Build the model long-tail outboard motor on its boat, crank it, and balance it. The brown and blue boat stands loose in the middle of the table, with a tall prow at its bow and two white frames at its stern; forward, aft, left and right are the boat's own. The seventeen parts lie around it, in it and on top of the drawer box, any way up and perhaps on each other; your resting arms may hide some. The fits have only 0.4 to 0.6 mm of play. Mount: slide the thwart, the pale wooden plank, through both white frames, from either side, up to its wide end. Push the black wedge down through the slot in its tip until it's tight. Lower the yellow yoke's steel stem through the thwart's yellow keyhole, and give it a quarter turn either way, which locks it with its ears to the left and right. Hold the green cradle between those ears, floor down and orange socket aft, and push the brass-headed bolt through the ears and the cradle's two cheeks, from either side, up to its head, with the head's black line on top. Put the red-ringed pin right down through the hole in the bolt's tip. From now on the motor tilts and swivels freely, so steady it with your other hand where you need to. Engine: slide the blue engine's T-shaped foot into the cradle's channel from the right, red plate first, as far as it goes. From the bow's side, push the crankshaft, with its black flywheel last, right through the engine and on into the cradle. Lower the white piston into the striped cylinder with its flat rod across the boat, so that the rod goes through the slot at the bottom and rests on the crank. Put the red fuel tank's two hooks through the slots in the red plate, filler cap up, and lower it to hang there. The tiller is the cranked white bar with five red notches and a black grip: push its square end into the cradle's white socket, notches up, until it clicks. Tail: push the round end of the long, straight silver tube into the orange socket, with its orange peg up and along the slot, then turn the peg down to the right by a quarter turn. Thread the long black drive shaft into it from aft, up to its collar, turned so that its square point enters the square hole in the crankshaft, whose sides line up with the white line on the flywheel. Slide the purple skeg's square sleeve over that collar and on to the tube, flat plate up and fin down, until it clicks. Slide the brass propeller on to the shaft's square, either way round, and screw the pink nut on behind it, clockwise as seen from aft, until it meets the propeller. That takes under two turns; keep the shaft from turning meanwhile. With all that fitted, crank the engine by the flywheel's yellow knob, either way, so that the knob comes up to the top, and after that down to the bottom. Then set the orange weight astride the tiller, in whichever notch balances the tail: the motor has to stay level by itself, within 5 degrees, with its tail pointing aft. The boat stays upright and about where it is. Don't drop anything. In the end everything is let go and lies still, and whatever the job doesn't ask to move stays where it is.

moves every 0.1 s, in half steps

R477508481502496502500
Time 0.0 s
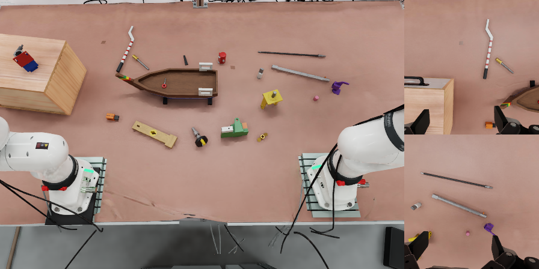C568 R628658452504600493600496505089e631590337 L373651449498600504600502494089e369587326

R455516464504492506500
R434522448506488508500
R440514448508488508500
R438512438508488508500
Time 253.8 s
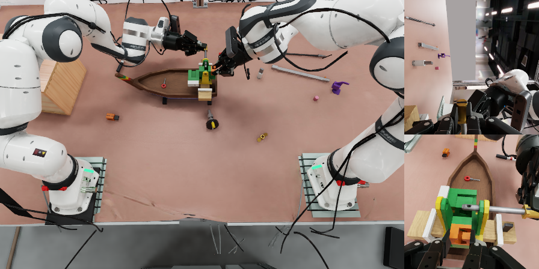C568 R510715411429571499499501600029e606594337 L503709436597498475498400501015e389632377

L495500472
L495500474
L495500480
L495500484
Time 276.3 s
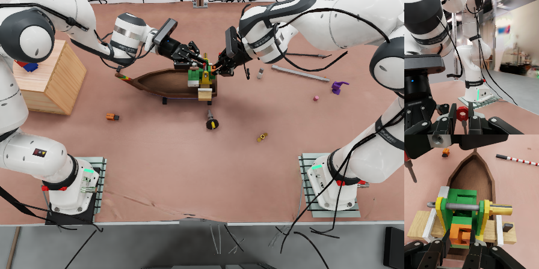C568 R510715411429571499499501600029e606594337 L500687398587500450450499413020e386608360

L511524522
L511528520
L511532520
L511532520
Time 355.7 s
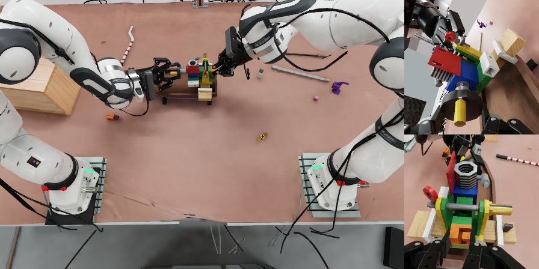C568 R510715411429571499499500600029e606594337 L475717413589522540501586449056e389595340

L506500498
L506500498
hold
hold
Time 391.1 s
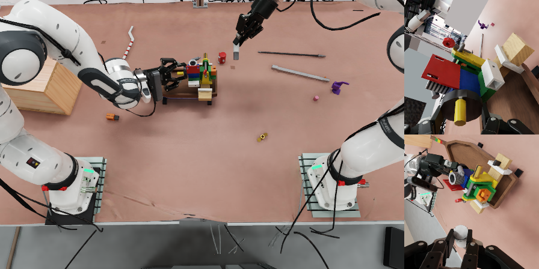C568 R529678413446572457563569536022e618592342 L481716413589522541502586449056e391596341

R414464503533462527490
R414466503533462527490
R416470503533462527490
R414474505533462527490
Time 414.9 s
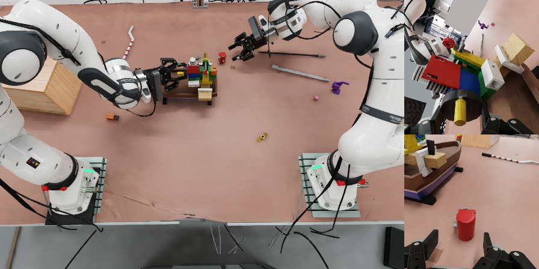C568 R532745456415549482479500598067e619632384 L481716413589522541502586449056e391596341

R464518491
R470516499
R476516503
R478518505
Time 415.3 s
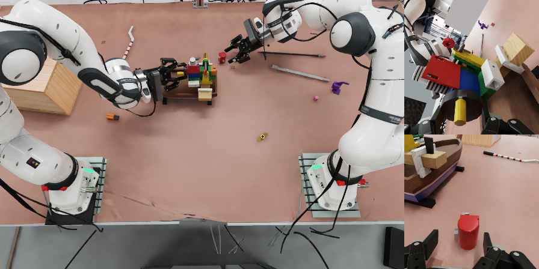C568 R528746454416550482479500598067e616633383 L481716413589522541502586449056e391596341

R478518505
R478518507
R478518507
R476518509
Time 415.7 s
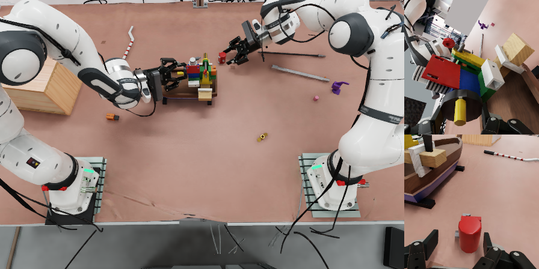C568 R526748453416551481479501598067e615633383 L481716413589522541502586449056e391596341

R478516511
R482512513
R485510515
R487508518
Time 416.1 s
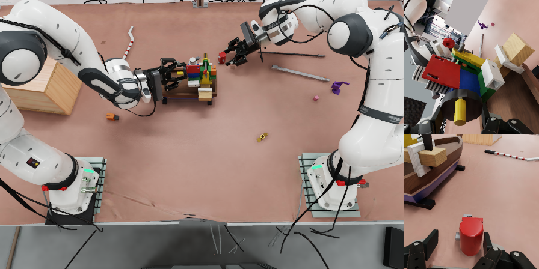C568 R525749452416551481479501598067e615634383 L481716413589522541502586449056e391596341

R489508518
R489508518
R489506516
R492504514
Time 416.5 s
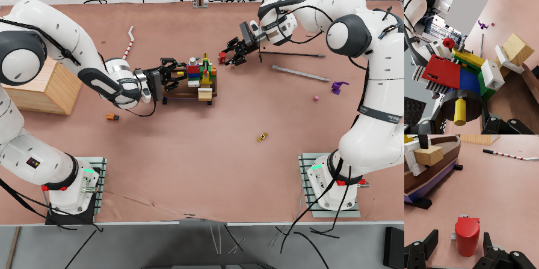C568 R524749454416551482479500598067e615635384 L481716413589522541502586449056e391596341

R496502510
R500500506
R504498502
R504496498
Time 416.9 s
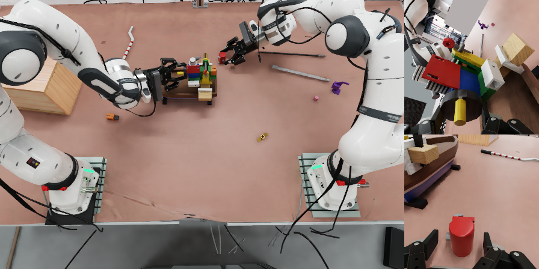C568 R523750455415550483480500598067e615637385 L481716413589522541502586449056e391596341

R504496496
R502498494
R502498494
R502498492
R502498494
R502498494
R502500494
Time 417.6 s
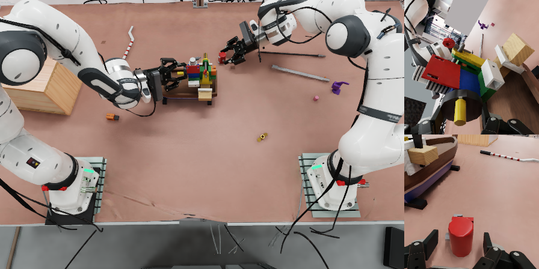C568 R523750456415549483480500598067e615637385 L481716413589522541502586449056e391596341

R502500494500498498460
R502500494500498498460
R502500494500498498460
R502500494500500498460
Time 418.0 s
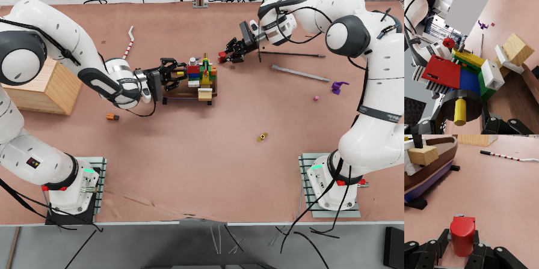C568 R523750456415549483480500598038e615637385 L481716413589522541502586449056e391596341

R502500494500500498462
R502500494500500498462
R502500494500500498462
R502500496
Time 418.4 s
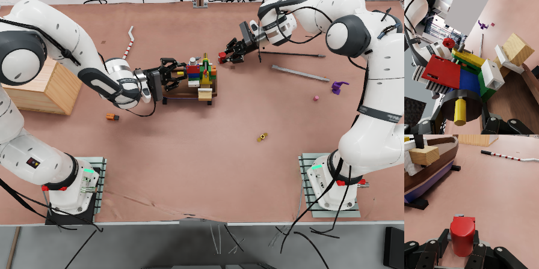C568 R523750455415550483480500598038e615636385 L481716413589522541502586449056e391596341

hold
hold
hold
hold
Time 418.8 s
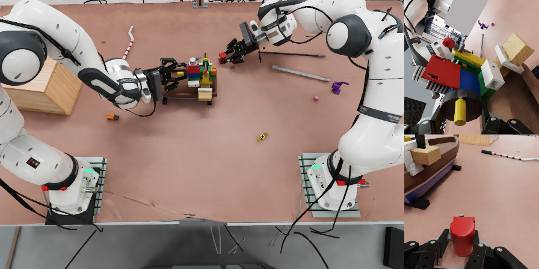C568 R523750454415550483480500598038e615636384 L481716413589522541502586449056e391596341

hold
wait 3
R500486500
R500472500
R502452492502492496490
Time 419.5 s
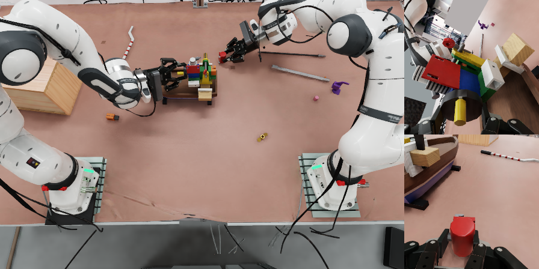C568 R523748455415550483480499598038e615634384 L481716413589522541502586449056e391596341

R507436484504484492490
R509436470509472484490
R513442460511464480490
R518452453513460476490
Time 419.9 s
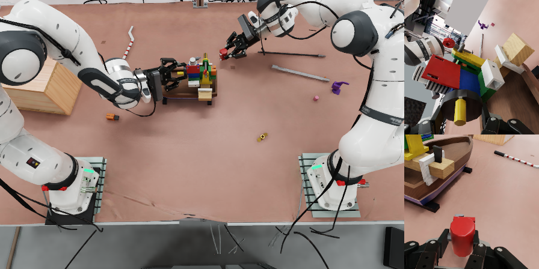C568 R524741453421557477469494595038e615629381 L481716413589522541502586449056e391596341

R520460451513458474490
R522464449513458474490
R522466449515458473490
R524466449515458473490
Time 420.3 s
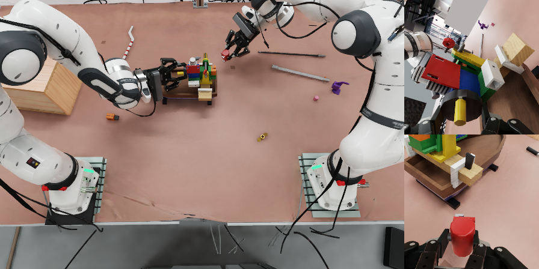C568 R527734446438571467444490582038e611622376 L481716413589522541502586449056e391596341

R526466447515458473490
R526464447515458473490
R526464447515460473490
R528464445515460473490
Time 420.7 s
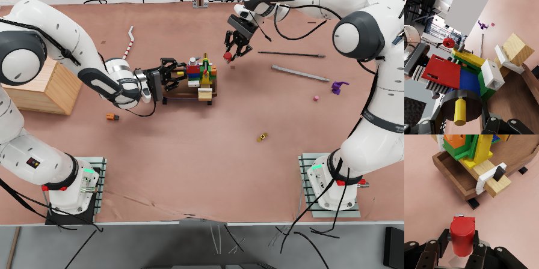C568 R529729439457582463426491567038e607616370 L481716413589522541502586449056e391596341

R528466445515460473490
R528466443515458473490
R530466443517458473490
R530464443517458473490
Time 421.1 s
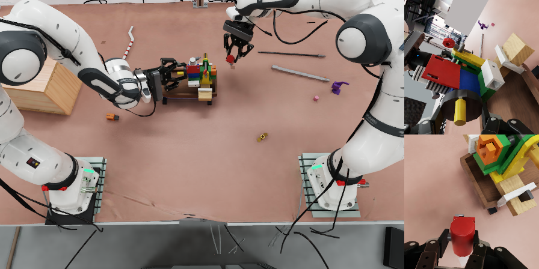C568 R532725433475590465414495550038e605611364 L481716413589522541502586449056e391596341

R530464441517458473490
R530464441517458475490
R530464441517458475490
R532466443519458475490
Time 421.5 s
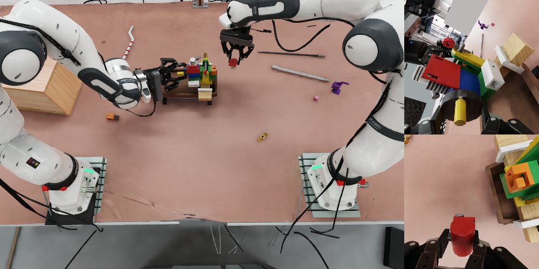C568 R534720425494596472405503530038e603605356 L481716413589522541502586449056e391596341

R532464443519456473490
R530464443519456473490
R528464443519456473490
R528464443519458475490
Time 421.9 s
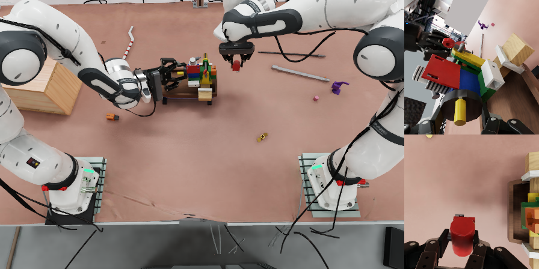C568 R536715416514598487401515506038e603599346 L481716413589522541502586449056e391596341

R526464443519458475490
R526464445521458475490
R522464445521458475490
R520466445523460475490
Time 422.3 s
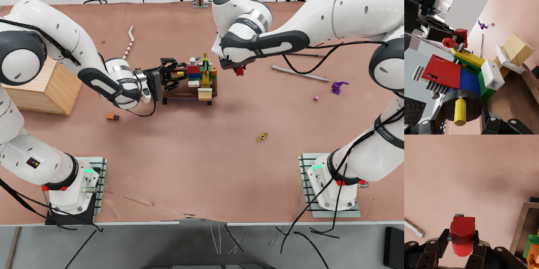C568 R538710409528596503405528485038e604594337 L481716413589522541502586449056e391596341

R518466447523460475490
R516466449525462475490
R514466450525462475490
R510466452525462475490
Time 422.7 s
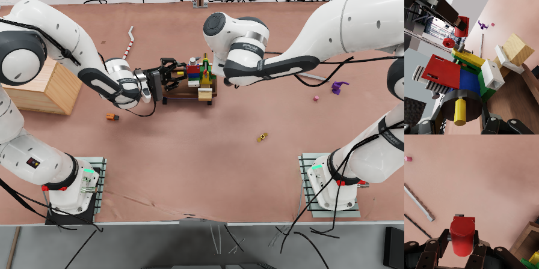C568 R538707402535591521413540470038e606591330 L481716413589522541502586449056e391596341

R508466454527462475490
R506466456527464477490
R503466460527464477490
R501468466529464477490
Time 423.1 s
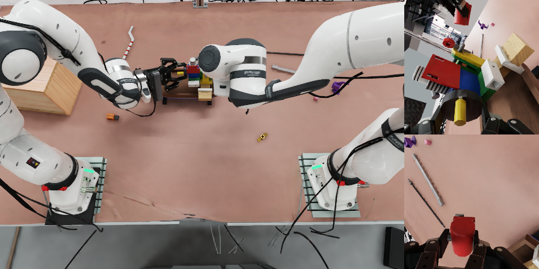C568 R537703394538582543429556457038e609589323 L481716413589522541502586449056e391596341

R499468472529462477490
R495470474529462479490
R493472476529462479490
R489472480531462481490
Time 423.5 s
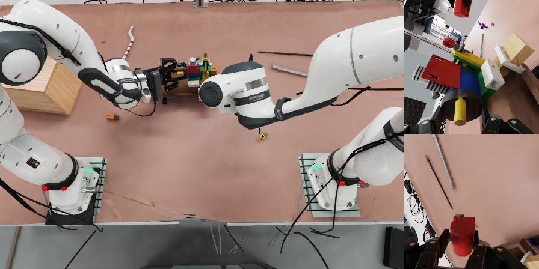C568 R535701389534570562446569451038e610588319 L481716413589522541502586449056e391596341

R487472482531462481490
R483472485531462483490
R480472487531462483490
R476472489533462485490
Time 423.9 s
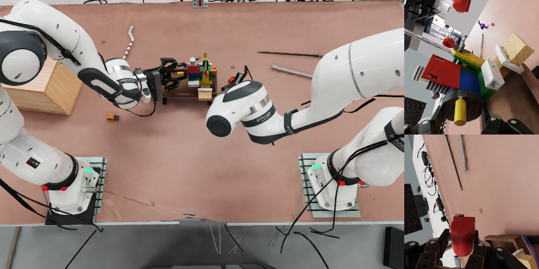C568 R531699386525559577462579451038e610588316 L481716413589522541502586449056e391596341

R472472491533462485490
R466474493532462487490
R460474495532460487490
R454478496532460489490
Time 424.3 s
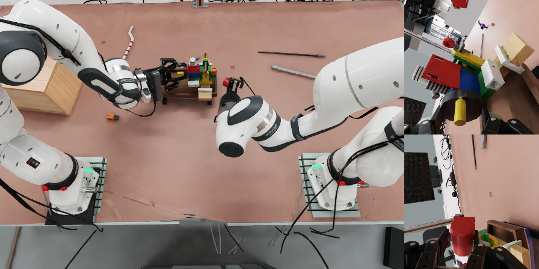C568 R526698384509545589480588457038e610588315 L481716413589522541502586449056e391596341

R448482500532460491490
R440486504532460493490
R432492508532460493490
R421500513532460495490
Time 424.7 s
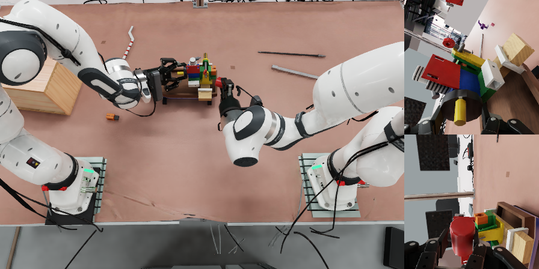C568 R517695384486529595496595470038e609588315 L481716413589522541502586449056e391596341

R411506519530460495490
R403514527528462499490
R407516533524468501490
R419514537520476503490
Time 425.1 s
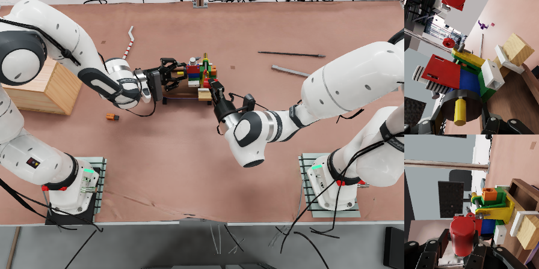C568 R505697384464517592504599484038e603591319 L481716413589522541502586449056e391596341

R425512539516482503490
R432508542512488504490
R438506542510492506490
R447502540510494506490
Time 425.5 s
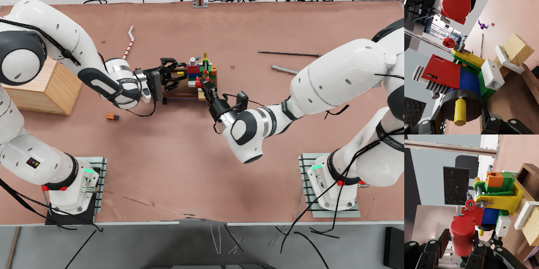C568 R498699386456513589507599489038e598593322 L481716413589522541502586449056e391596341

R455502536508496506490
R461502535506498506490
R463502535506498508490
R463500535506498508490
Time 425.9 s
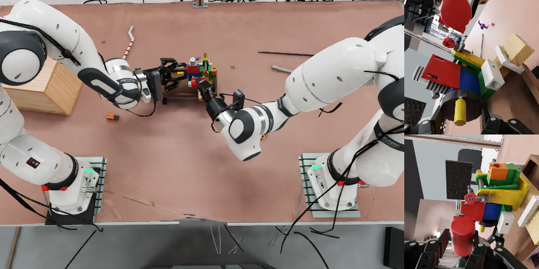C568 R494700388451510587507599492038e596594325 L481716413589522541502586449056e391596341

R465500535506498508490
R469500535506500506490
R475500533504502506490
R479498529504504506490
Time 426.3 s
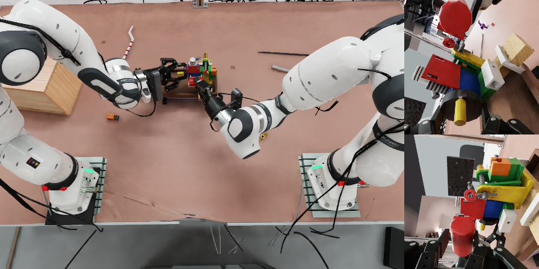C568 R492700389449509586507600494038e594595326 L481716413589522541502586449056e391596341

R481496527504504506490
R481494527504504506490
R481494527504504506490
R483498523502504506490
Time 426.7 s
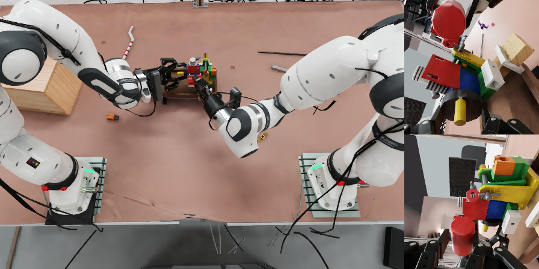C568 R491699390450507586505600495038e593596327 L481716413589522541502586449056e391596341

R489504518
R494504508
hold
hold
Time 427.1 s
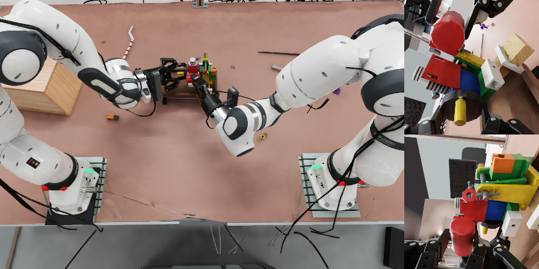C568 R489700392451506587504600495038e591598328 L481716413589522541502586449056e391596341

R502494496
R504494496
R504494496
R504494496
R504494496
R504494496
R504494496
R504494496
R504498500
R502502504
R502506510502500500490
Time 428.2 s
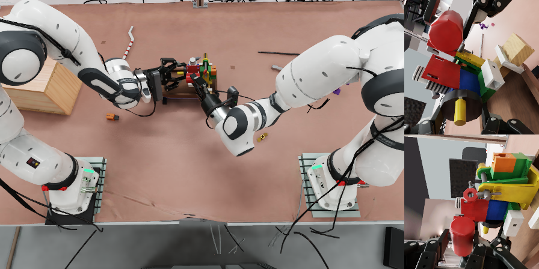C568 R489700392450506587504600495038e591598328 L481716413589522541502586449056e391596341

R501510516
R503514522
R501520526502502500490
R501524528
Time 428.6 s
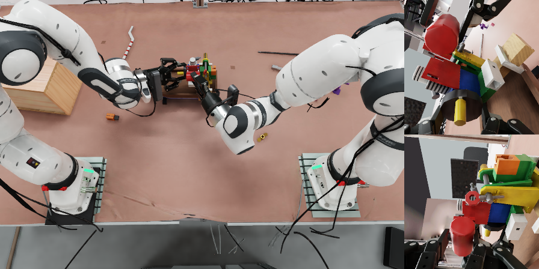C568 R489699394450505587503600496038e591598329 L481716413589522541502586449056e391596341

R499528526502502498490
R497528526
R495524524
R493522522
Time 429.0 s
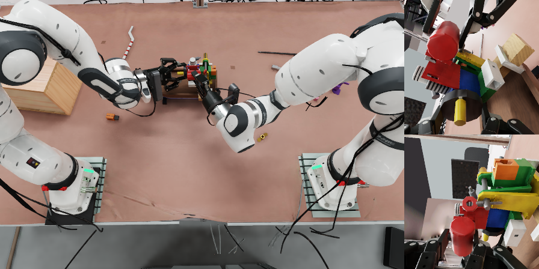C568 R490700396450504587504600497038e591598329 L481716413589522541502586449056e391596341

R491520522
R491520520
R489520520
R489520520
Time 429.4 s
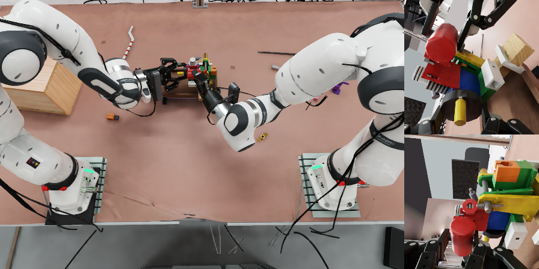C568 R490700397450504587504600498038e591598330 L481716413589522541502586449056e391596341

R489520518
R489522518
R489522516
R489522516
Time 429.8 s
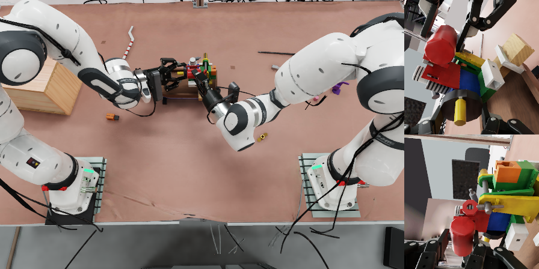C568 R490700398450504587504600498038e591598330 L481716413589522541502586449056e391596341

R490522514
R492516510
R496510504
hold
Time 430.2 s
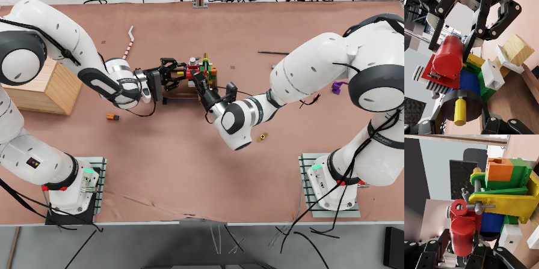C568 R489704400451505587504600497038e588600332 L481716413589522541502586449056e391596341

R500496498
R502492498
R502492496
R504492496
R504494496
R504494496
R504494496
R504494496
R504494496
R504492496502500500490
R504492496504502502490
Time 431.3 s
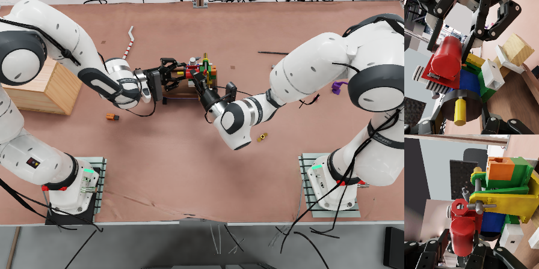C568 R488703400451504587504600497038e588601332 L481716413589522541502586449056e391596341

R506494496
R506496496
R504500494
R504500496
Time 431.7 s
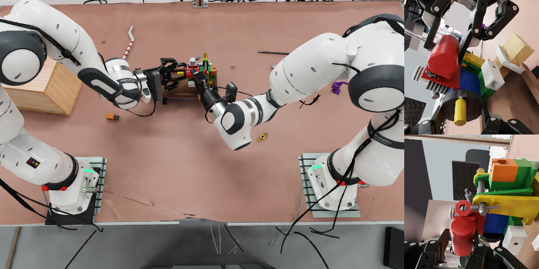C568 R489702400451503587503600498038e588601332 L481716413589522541502586449056e391596341

R504500496
R504500496
R502500496
R502500496
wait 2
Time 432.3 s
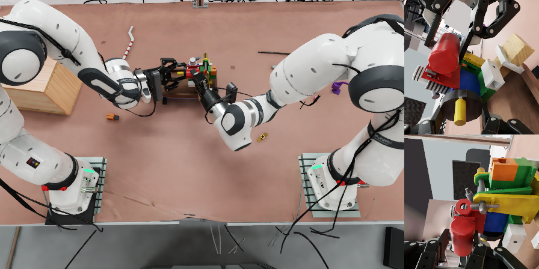C568 R489702399451503587503600499038e588600332 L481716413589522541502586449056e391596341

hold
hold
hold
hold
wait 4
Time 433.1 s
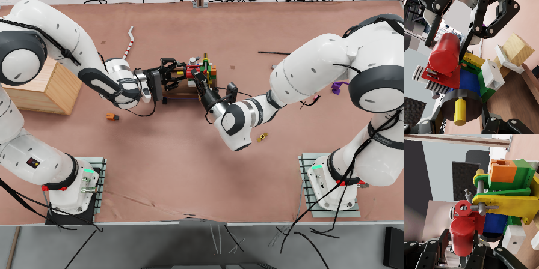C568 R489702399452503588503600498038e588600331 L481716413589522541502586449056e391596341

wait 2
R498502500
hold
R498504502
R498504502
R498504504
R498504504
R498504504
R498504506
R498504506
R498504508
R498504508
R498504508
R498504510
R498504508
R496504508
R494504506
R494504504
R494504504
R494504504
R494504504
R494504502
